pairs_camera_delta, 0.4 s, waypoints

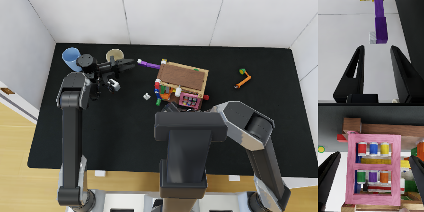R 119 14 961, 19 -36 91, -97 -22 11, 94. L -117 -181 987, 96 -25 10, 0 39 92, 37. Camera 968, -1 -39 -92

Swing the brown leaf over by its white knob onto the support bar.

R: position x=+0 y=+0 z=+0 grip=+1 | L: position x=-17 y=+4 z=-3 rotation rx=+0.1 ry=+0.0 rz=+0.1 grip=+1
